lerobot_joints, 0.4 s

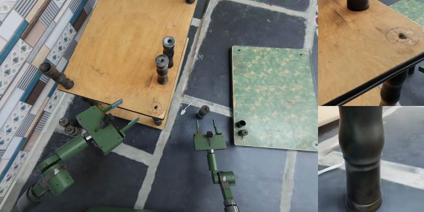R joints 109 -79 -109 -46 19 -22 0, 702 -311 91, 99 11 -11, 11 -99 0, 86. L joints -107 -86 135 -114 -8 54 -8, 660 43 416, 67 -66 -34, -71 -71 -1, 86. Torso joints 155. Base. Camera 507 -103 1009, 29 5 -96, 5 -100 -4
{"right_j1.pos": 108.7, "right_j2.pos": -79.0, "right_j3.pos": -109.1, "right_j4.pos": -45.6, "right_j5.pos": 18.8, "right_j6.pos": -21.8, "right_j7.pos": -0.4, "right_grip.pos": 100, "left_j1.pos": -107.4, "left_j2.pos": -86.5, "left_j3.pos": 134.8, "left_j4.pos": -114.1, "left_j5.pos": -8.2, "left_j6.pos": 53.7, "left_j7.pos": -7.6, "left_grip.pos": 100, "t1.pos": 154.9, "forward.pos": 0.0, "left.pos": 0.0, "turn_left.pos": 0.0}

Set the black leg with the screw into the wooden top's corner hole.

{"right_j1.pos": 118.5, "right_j2.pos": -81.4, "right_j3.pos": -111.7, "right_j4.pos": -31.5, "right_j5.pos": 16.3, "right_j6.pos": -26.1, "right_j7.pos": 3.8, "right_grip.pos": 100, "left_j1.pos": -107.4, "left_j2.pos": -86.5, "left_j3.pos": 134.8, "left_j4.pos": -114.1, "left_j5.pos": -8.2, "left_j6.pos": 53.7, "left_j7.pos": -7.6, "left_grip.pos": 100, "t1.pos": 154.9, "forward.pos": 0.0, "left.pos": 0.0, "turn_left.pos": 0.0}
